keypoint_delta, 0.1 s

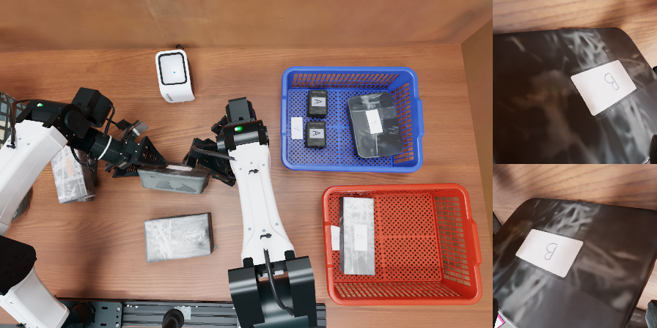R -139 606 71, -71 69 -14, 69 64 -34, 83. L -265 611 75, 65 69 -32, 76 -61 23, 86. Camera 699, -4 99 13, 100 4 0

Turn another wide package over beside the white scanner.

R480458476503502514499508557 L516451471506496526515515569
